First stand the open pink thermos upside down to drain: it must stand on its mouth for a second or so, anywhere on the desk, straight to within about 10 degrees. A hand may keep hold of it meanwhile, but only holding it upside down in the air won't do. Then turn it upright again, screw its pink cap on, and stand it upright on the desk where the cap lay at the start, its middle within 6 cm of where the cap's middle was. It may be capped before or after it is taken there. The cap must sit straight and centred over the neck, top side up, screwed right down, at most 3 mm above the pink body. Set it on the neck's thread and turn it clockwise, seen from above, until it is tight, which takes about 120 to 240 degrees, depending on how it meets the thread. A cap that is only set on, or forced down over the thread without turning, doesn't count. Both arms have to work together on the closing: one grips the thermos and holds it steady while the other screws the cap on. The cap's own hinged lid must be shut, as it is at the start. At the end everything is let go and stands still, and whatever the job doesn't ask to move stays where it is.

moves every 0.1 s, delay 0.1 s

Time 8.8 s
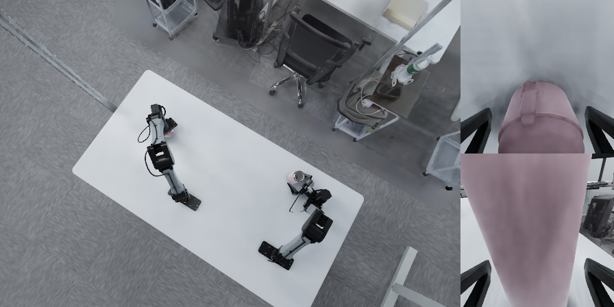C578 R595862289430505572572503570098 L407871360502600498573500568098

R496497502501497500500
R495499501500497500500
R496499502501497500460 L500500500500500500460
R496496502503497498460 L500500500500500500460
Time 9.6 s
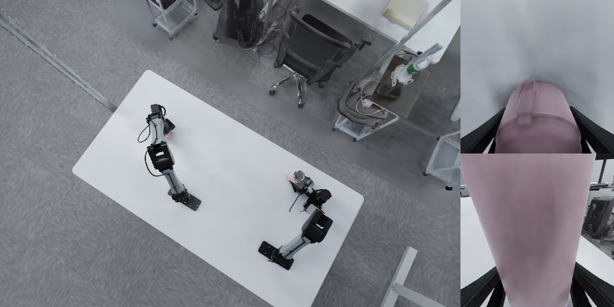C578 R595862289430505571572504570062 L407871360502600499573500568062

R496485502501497499490 L500494500
R496474502501496499490 L500488499
R496460501503495498490 L500476500
R496448501506494495490 L499465501
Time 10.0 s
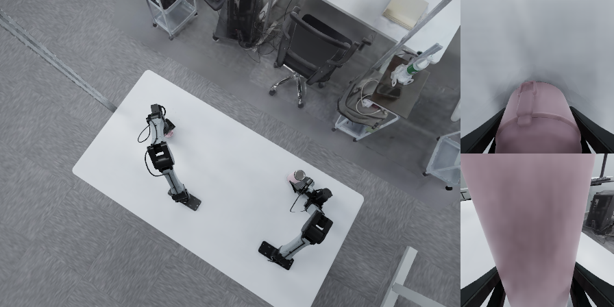C578 R594862288429507571571514569062 L407871358502600495573502568062

R497436502510492492490 L498455508504500501490
R499425504517491488490 L498449511505500501490
R500422504523491486490 L498451510506500502490
R498424501524490488490 L498456511507500502490
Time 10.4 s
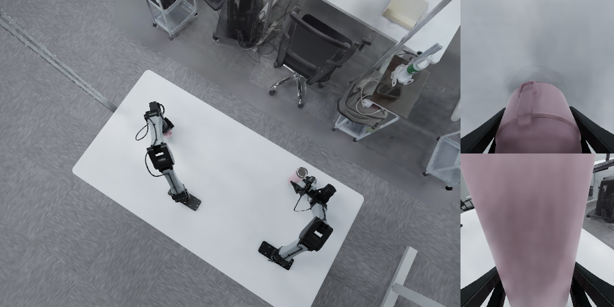C578 R594850288427511568568522570062 L407861359502600493573503568062

R497429500521491490490 L499474507506500501490
R498433500520492491490 L499486507506500501490
R498437500520493491490 L500493505505500501490
R499447500520494492490 L501493503504500501490
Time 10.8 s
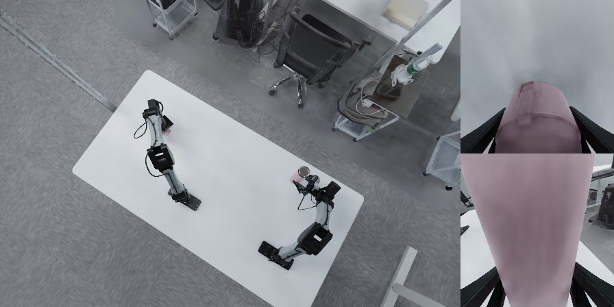C578 R594839287425511565566520573062 L406858360502600496573502568062

R499461500520495492490 L501491500
R499472501518495494490 L501489501503500501490
R499478501516496496490 L501489501503500501490
R500481502514496497490 L501489501503500501490
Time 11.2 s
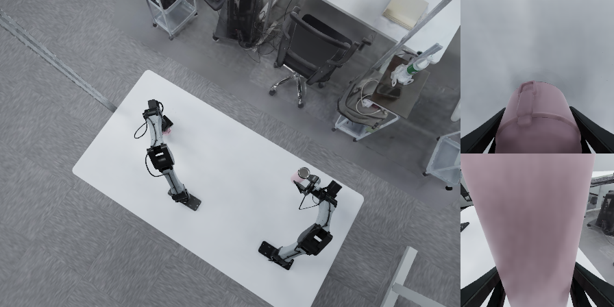C578 R593837287424511564565511575062 L406859360502600495573502568062

R500485502512497499490 L501489501503500501490
R500488503511497500490 L501489501503500500490
R501491503510497501490 L501489501503500500490
R500493502508497502490 L501489501503500500490
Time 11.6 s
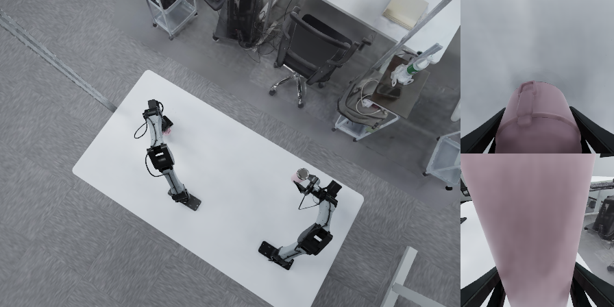C578 R593837287424511564565506576062 L406859360502600495573502568062

R500491501508497503490 L501489501503500500490
R499487501508497503490 L501489501503500500490
R500484502508498502490 L501489501503500500490
R500482502508498503490 L501490501
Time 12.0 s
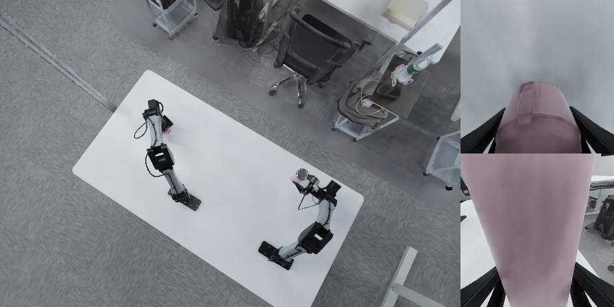C578 R593839287424512564564506576062 L406858360501600496573502568062

R500482502508498503490 L501494501
R499483500506498504490 L502498500
R497484499505497505490
R497484498504497505490
